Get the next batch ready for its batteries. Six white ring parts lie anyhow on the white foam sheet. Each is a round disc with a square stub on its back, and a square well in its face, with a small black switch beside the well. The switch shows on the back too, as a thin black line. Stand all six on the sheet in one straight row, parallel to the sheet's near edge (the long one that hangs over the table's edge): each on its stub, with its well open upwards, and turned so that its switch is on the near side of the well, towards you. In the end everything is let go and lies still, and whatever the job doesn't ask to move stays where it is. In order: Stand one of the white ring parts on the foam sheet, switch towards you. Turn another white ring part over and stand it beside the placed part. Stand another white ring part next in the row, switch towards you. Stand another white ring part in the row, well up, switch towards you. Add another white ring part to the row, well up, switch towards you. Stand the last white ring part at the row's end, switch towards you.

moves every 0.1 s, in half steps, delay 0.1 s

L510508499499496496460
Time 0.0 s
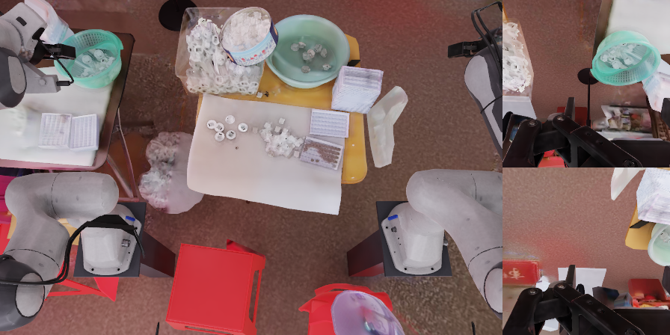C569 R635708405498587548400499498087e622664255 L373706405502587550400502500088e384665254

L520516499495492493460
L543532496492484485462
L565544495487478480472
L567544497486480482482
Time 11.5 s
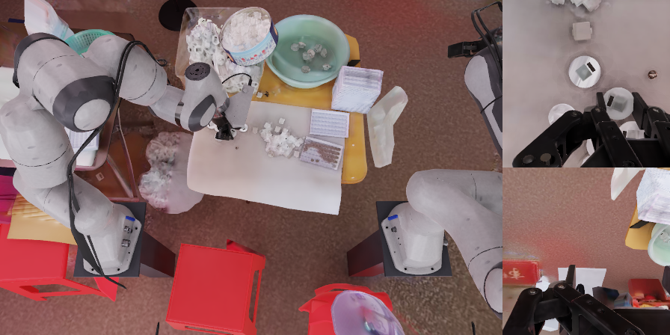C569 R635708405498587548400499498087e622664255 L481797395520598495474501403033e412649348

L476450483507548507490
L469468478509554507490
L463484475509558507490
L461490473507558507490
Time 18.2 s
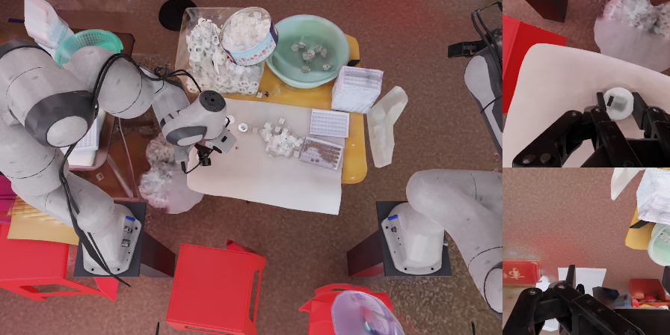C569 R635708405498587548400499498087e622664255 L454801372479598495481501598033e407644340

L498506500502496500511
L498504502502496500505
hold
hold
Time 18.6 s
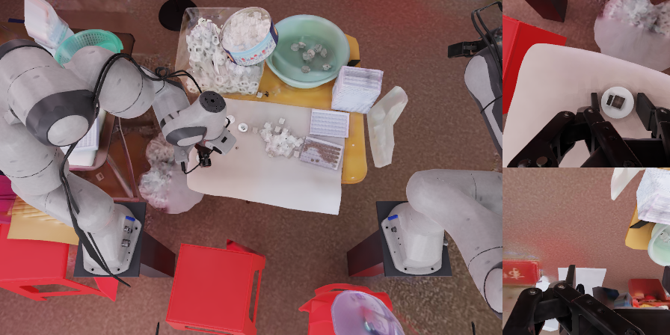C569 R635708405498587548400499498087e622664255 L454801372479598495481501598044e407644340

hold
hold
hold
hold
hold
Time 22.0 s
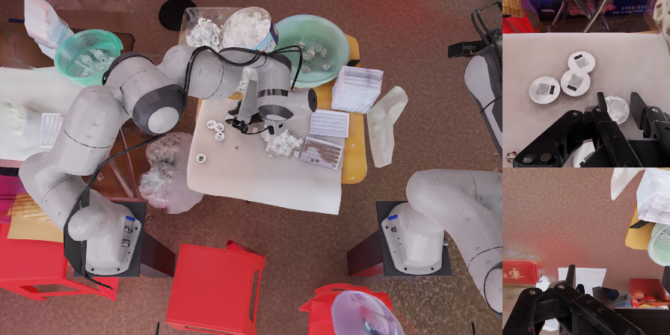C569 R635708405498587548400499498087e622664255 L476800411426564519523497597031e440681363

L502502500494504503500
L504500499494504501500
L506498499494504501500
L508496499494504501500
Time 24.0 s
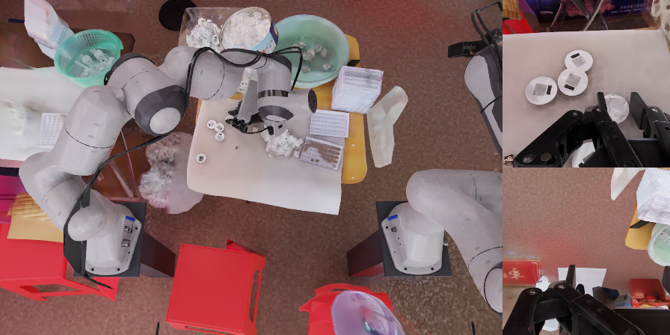C569 R635708405498587548400499498087e622664255 L476801411426564520525499597031e441682363

L499496496
L499496496
L497496496
L497496494
L497496494
L497496494
L497496494
L497496494500496502469
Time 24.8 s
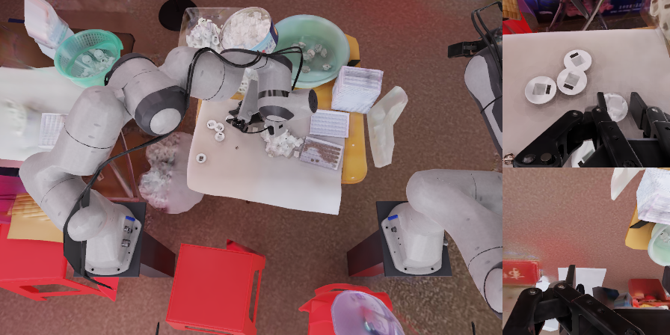C569 R635708405498587548400499498087e622664255 L477801411426564520525499597031e441682362

L497496496500498502469
L496496497500498502473
L496498497500498500483
L496498497500498500483
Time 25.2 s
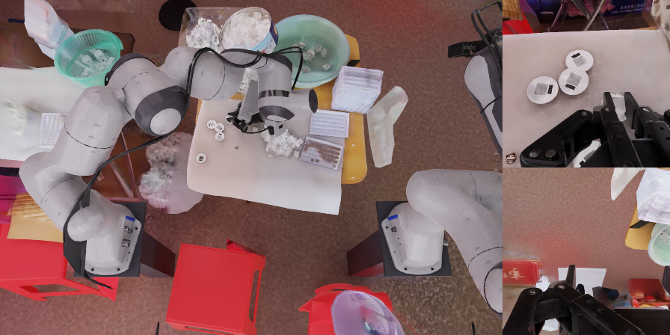C569 R635708405498587548400499498087e622664255 L477800411426564519525499597017e441682362

L498498498500498500483
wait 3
L496498497
L496486497
L498474500
L498452498496500499490
L499432496492502497490
L500428488481506489490
L500432482472510482490
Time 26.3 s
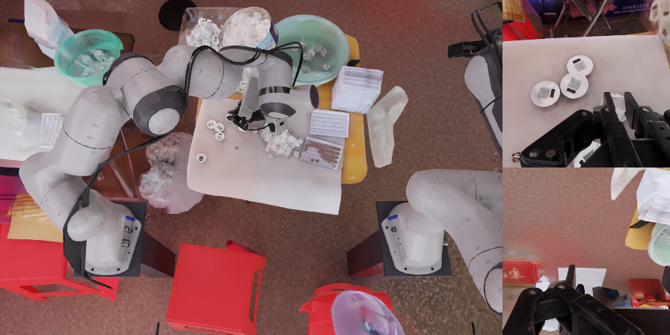C569 R635708405498587548400499498087e622664255 L478796411426565517524502597017e440680362

L496452469463512477490
L493474461459514472490
L494490455458516470490
L494498451458516468490
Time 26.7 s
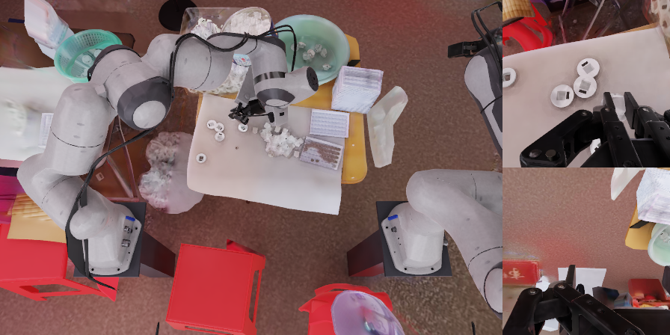C569 R635708405498587548400499498087e622664255 L480789408433574508530517594017e434673362

L497498447460518468490
L499496447462518467490
L499494447462520467490
L499492447464520465490
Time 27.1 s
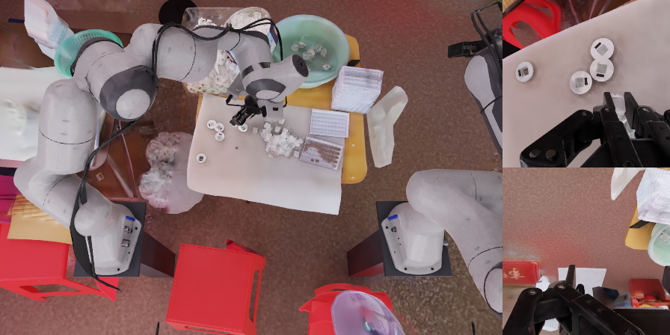C569 R635708405498587548400499498087e622664255 L482790400447585493542533584017e426667364

L499492449464520465490
L499492449467520463490
L499494449469520463490
L499494449469520462490
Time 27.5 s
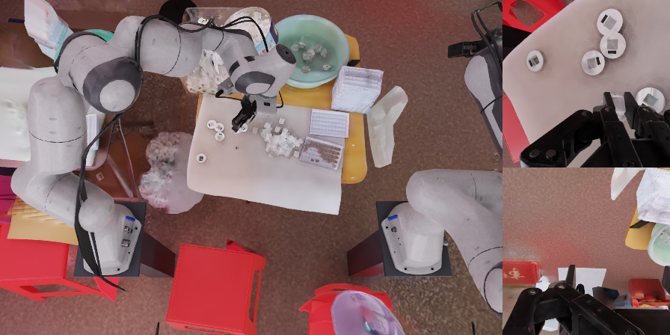C569 R635708405498587548400499498087e622664255 L484790394460590481555540574017e420664365

L497494447471520462490
L497492449471520462490
L497492449473520460490
L499494449475518460490
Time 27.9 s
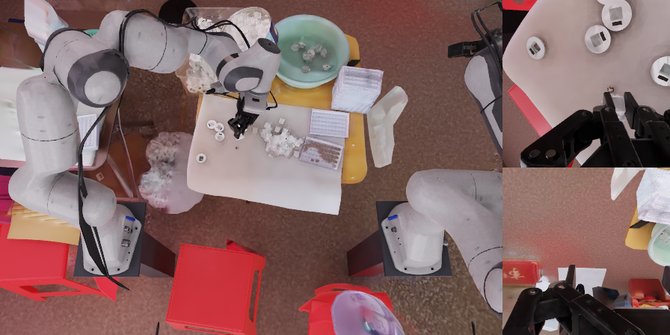C569 R635708405498587548400499498087e622664255 L486790388475591468569541560017e413661366

L499494449477518459490
L499494449477518459490
L499494449477518459490
L499494449479518459490
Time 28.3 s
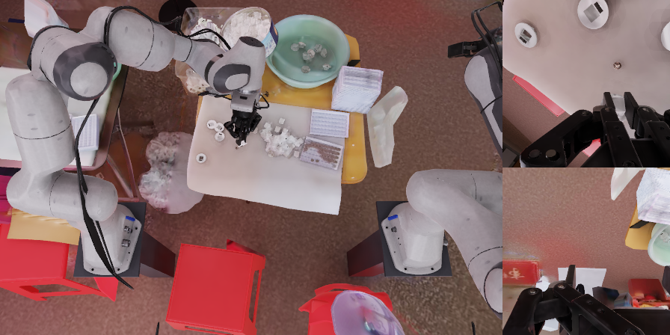C569 R635708405498587548400499498087e622664255 L488790381490589455582533547017e406660368

L501498450480516457490
L505500450480516455490
L506512454478514455490
L507520461478514455490
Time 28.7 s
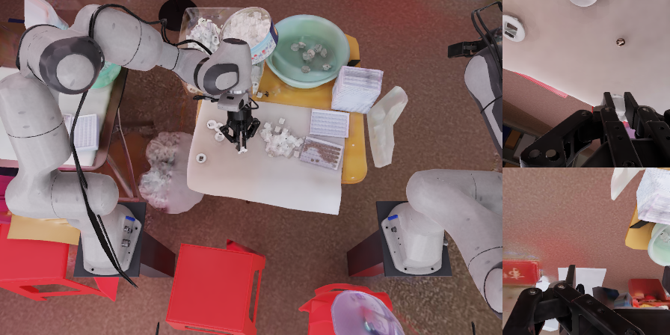C569 R635708405498587548400499498087e622664255 L489789375504583445592519535017e400661371

L506530471483510461490
L507530477488506470490
L508526483491502479490
L510520485494500485490
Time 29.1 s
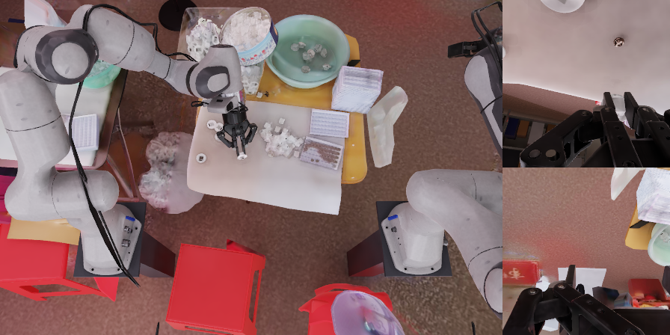C569 R635708405498587548400499498087e622664255 L488794372514576437596506528017e394666377

L508512489497500490490
L507512493501498492490
L504512497
L502516498
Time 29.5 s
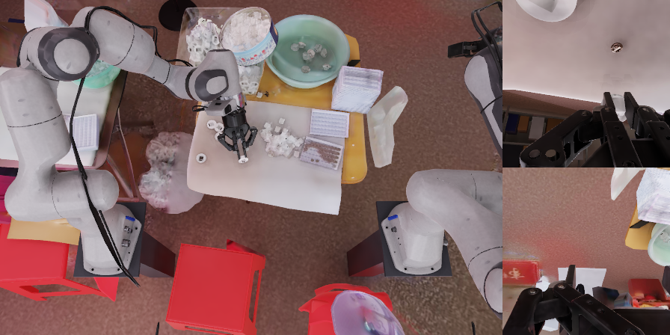C569 R635708405498587548400499498087e622664255 L490796370517574435596501527017e393670381

L498514500
L496510499
L496508501
L496506501
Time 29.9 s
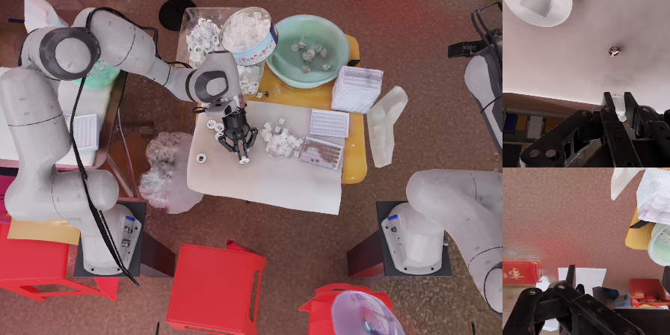C569 R635708405498587548400499498087e622664255 L490797370518573434596501528017e393671381

L496504501
L496504501
L496504501
L496504501
L496504501
L494504499
L492502499
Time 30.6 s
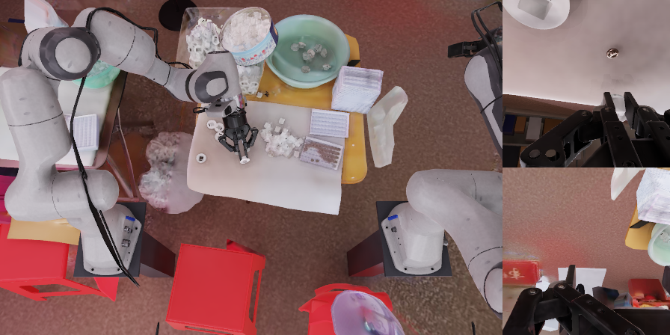C569 R635708405498587548400499498087e622664255 L490798370519574435596500528017e393671381

L494500497
L496498497
L498496498
L500494498
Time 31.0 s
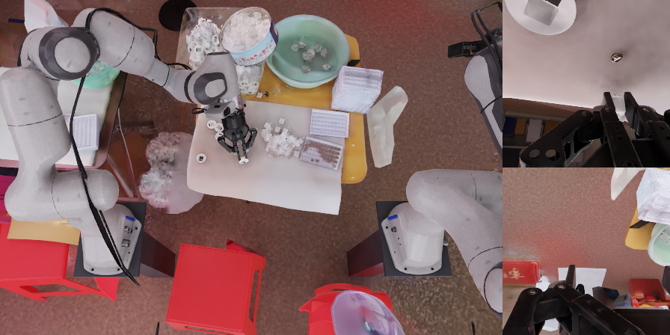C569 R635708405498587548400499498087e622664255 L490799370519574436596500528017e392671381

L500494498
L500494500
hold
hold
hold
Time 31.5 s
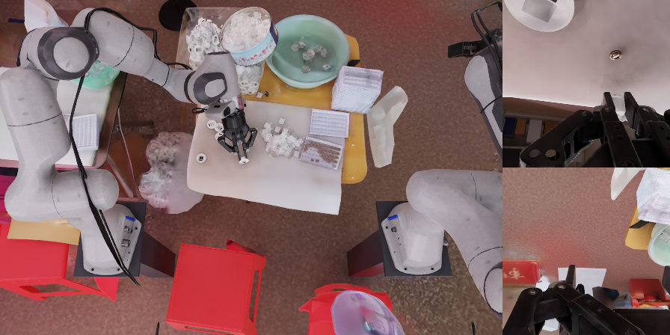C569 R635708405498587548400499498087e622664255 L490798370519574436596499528017e392671381

hold
L500504500
L500508500
L500510500
L500510500
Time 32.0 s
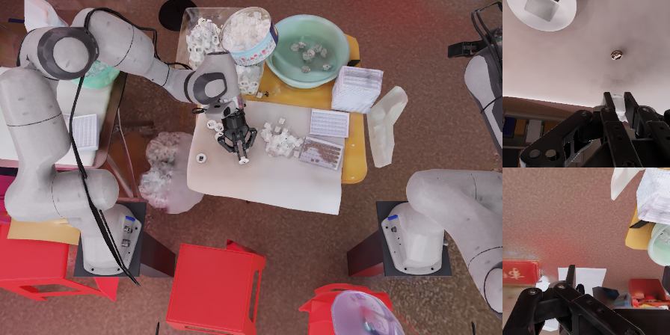C569 R635708405498587548400499498087e622664255 L490798370519574436596500528017e392671381

L502510500500500500514
L502510500500500500511
L502508502498500502511
L502508502
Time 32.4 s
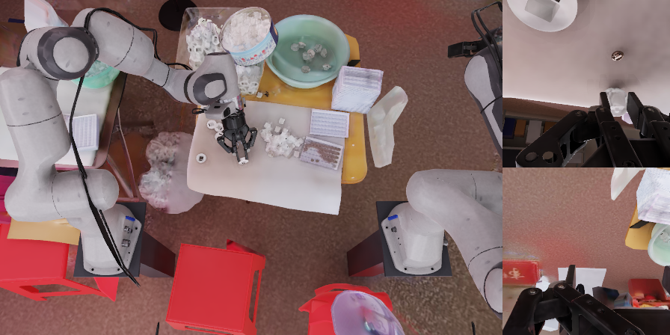C569 R635708405498587548400499498087e622664255 L490799370519575436596500528027e392671381

L502508502
L502508502
L502508502
L502508500
L504506501
L504504501
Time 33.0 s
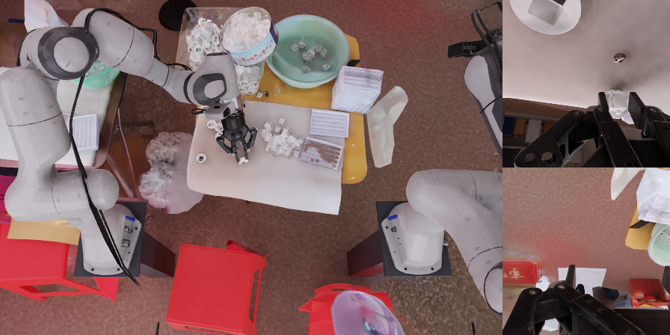C569 R635708405498587548400499498087e622664255 L489799370519574436596500528028e392671382

L504502503
L503494508
L500486516
L497472526504502501500
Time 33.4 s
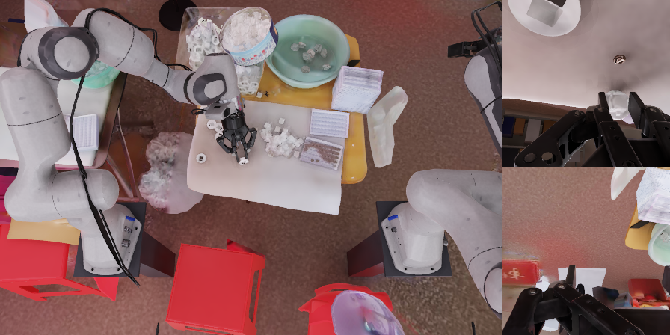C569 R635708405498587548400499498087e622664255 L489799370519574436596500529028e392672382

L491460535508502503500
L488454531521502507500
L485452524535504511500
L487460506544504516530
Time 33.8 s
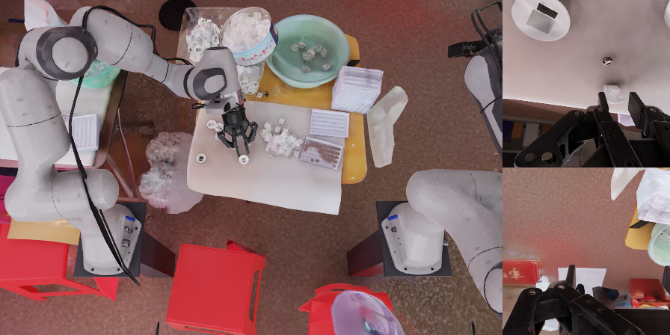C569 R635708405498587548400499498087e622664255 L490795376519578440596499529028e393668379

L487472492552502517530
L486482482556502520527
L485488478558502520517
L485488480560502520507
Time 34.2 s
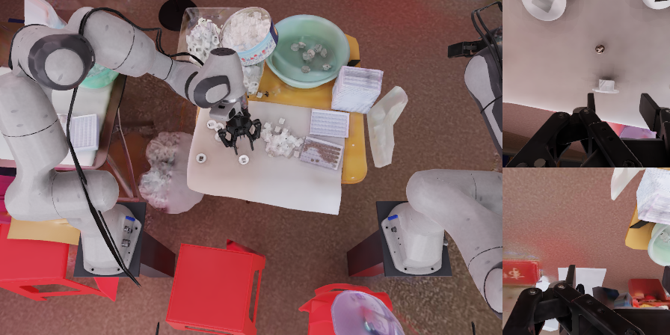C569 R635708405498587548400499498087e622664255 L491793374512591459596500528059e398658368

L484488486560500518500
L483488494560500518500
L482486496560500516500
L484484496558498516500
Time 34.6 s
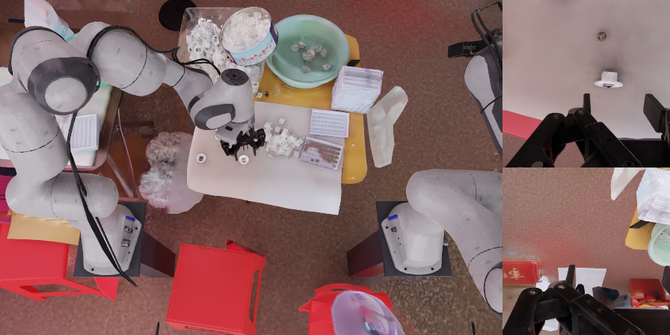C569 R635708405498587548400499498087e622664255 L492793370503599486596501527059e405650354

L489482494557498514500
L491486495557498512500
L493492495555500511500
L490504499551500511500
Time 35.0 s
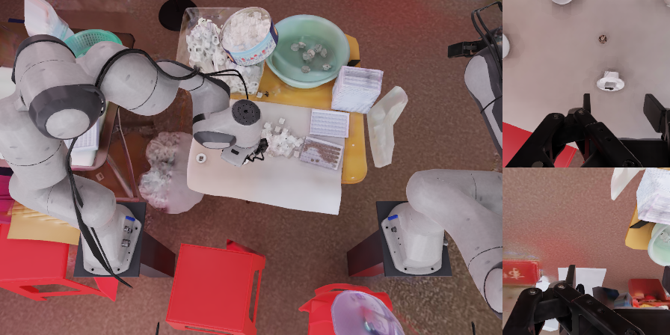C569 R635708405498587548400499498087e622664255 L492792368496599511596501527059e411647344

L487514504547498512500
L487524510535498511500
L490530513521498507500
L496530514511498506500
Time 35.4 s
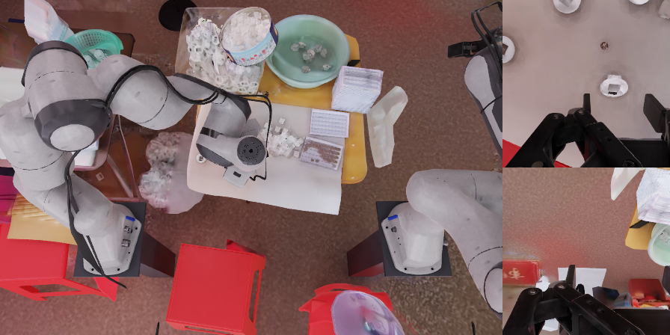C569 R635708405498587548400499498087e622664255 L490795368492594534596499527059e416648341

L498530516505498505500
L498528512
L501526508
L501524506
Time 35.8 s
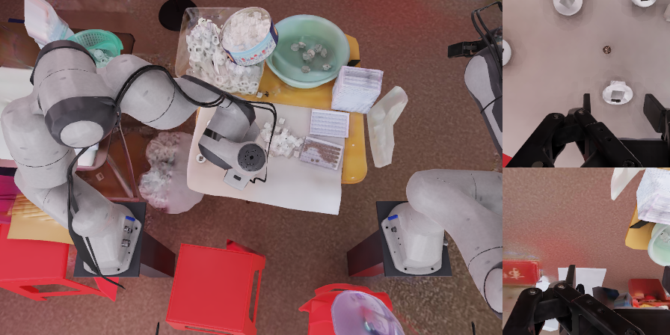C569 R635708405498587548400499498087e622664255 L490798369491593536596499528059e418650343

L501522504
L501520504
L499516504
L502510502
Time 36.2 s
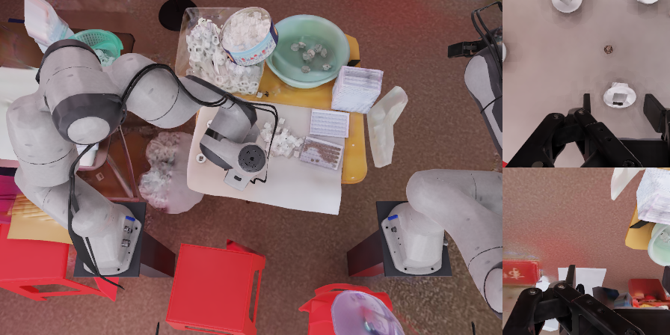C569 R635708405498587548400499498087e622664255 L490801370491593536596499528059e419651345

L502506502
hold
hold
hold
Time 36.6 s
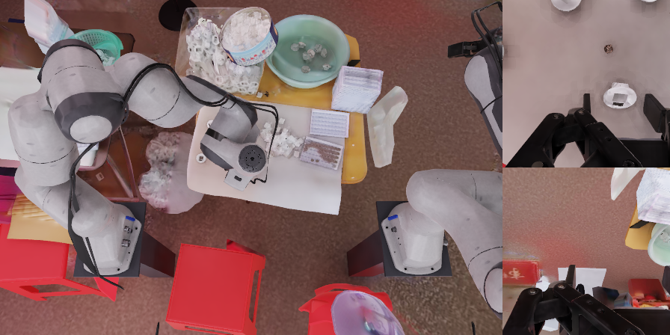C569 R635708405498587548400499498087e622664255 L490801370491593536596499528059e420651346

hold
hold
hold
hold
